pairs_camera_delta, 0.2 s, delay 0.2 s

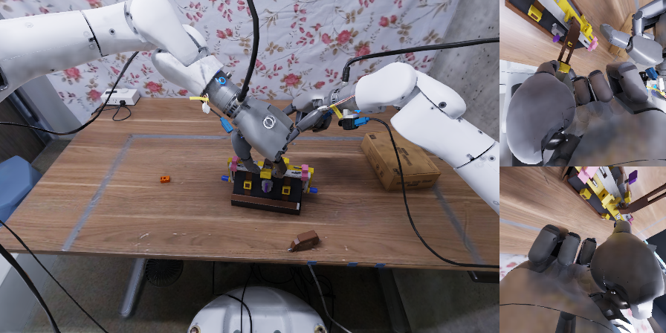R 89 -76 653, -48 73 48, 2 56 -83, 52, tips -46 -130 238, -45 -194 239, -13 -138 139, 5 -143 129, 24 -149 124. L 35 11 561, 9 51 85, 98 11 -17, 21, tips -54 152 223, -54 183 224, -25 148 130, -6 153 123, 13 163 111. Camera 617, -1 -69 -73

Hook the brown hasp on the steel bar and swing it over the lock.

R: position x=+0 y=+0 z=+0 grip=+2 thumb thumb_x=+0 thumb_y=+0 thumb_z=+0 index index_x=+0 index_y=+0 index_z=+0 middle middle_x=+0 middle_y=+0 middle_z=+0 ring ring_x=+0 ring_y=+0 ring_z=+0 little little_x=+0 little_y=+0 little_z=+0 | L: position x=+0 y=+3 z=+4 rotation rx=+0.0 ry=+0.0 rz=+0.1 grip=-21 thumb thumb_x=+0 thumb_y=+0 thumb_z=+0
